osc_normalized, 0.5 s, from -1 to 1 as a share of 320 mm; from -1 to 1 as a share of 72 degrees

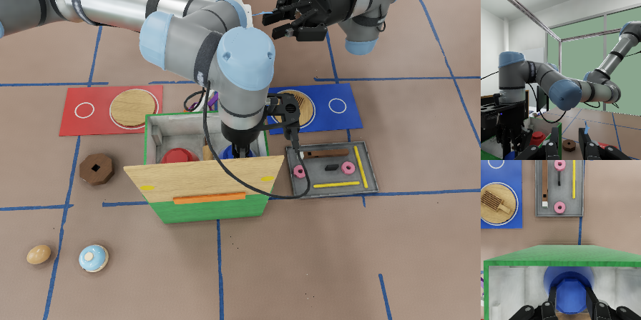R 552 43 195, 0 -1 -100, 100 3 0, 44. L 337 122 349, 40 -92 1, -92 -40 0, 34. Camera 844 2 810, -41 7 -91, 6 100 4

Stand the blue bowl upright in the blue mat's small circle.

[-0.002, 0.001, 0.280, 0.009, -0.004, -0.001, 0.89, 0.067, -0.150, -0.001, 0.000, 0.000, 0.000, 0.22]
